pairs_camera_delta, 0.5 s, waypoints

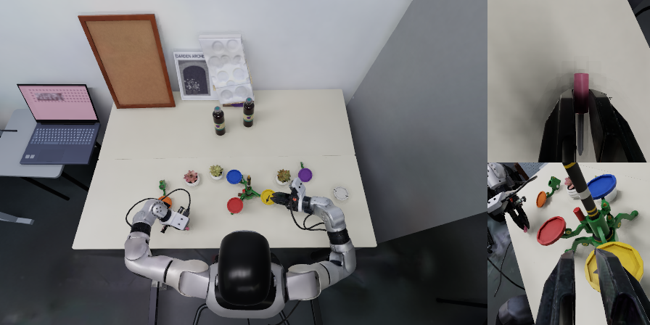R 111 125 908, -89 -13 44, 44 -50 74, 17. L -236 256 992, 46 58 67, -43 81 -41, 10. Camera 1030, 1 -44 -90

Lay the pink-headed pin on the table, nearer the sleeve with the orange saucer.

R: position x=+0 y=+0 z=+0 rotation rx=+0.0 ry=+0.0 rz=+0.1 grip=-1 | L: position x=-1 y=+6 z=+12 rotation rx=+0.2 ry=-0.4 rz=+0.4 grip=-10
